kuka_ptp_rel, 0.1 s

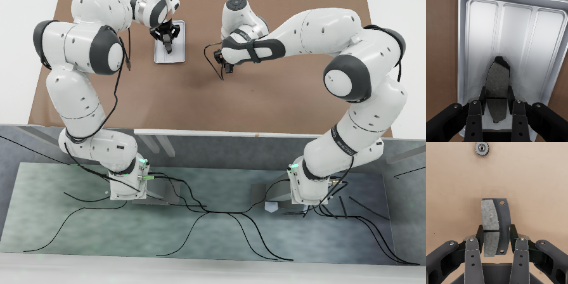R joints 11 14 29 -120 -9 133 36, 444 -36 55, 1 1 -100, 19 -98 0, 39. L joints -13 19 -7 -115 7 135 -32, 581 258 23, 2 4 -100, 20 -98 -4, 35. Camera -230 24 1069, 29 0 -96, 3 -100 1

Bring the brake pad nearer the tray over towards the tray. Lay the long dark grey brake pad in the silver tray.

R: PTP_REL {A1 0.80, A2 0.79, A3 -0.02, A4 0.67, A5 -0.55, A6 0.00, A7 0.78}
R: GRIP(0.4)
L: PTP_REL {A1 -0.23, A2 0.07, A3 0.25, A4 0.18, A5 -0.26, A6 -0.11, A7 0.23}
L: GRIP(0.0)
